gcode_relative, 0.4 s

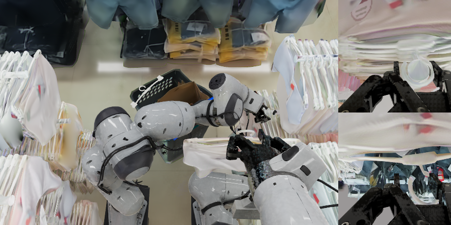R 23 -196 1382, 79 1 -61, -1 100 -1, 46. L 316 -395 952, 4 -69 -72, 100 7 -1, 47. Camera -256 -22 1996, 48 3 -88, 3 -100 -1

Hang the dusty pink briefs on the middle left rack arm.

T1 G91 G1 X0.0 Y0.0 Z0.0 A0.0 B0.0 C0.0 S5.7
T2 G91 G1 X5.6 Y38.8 Z12.8 A0.0 B-0.2 C0.2 S6.9
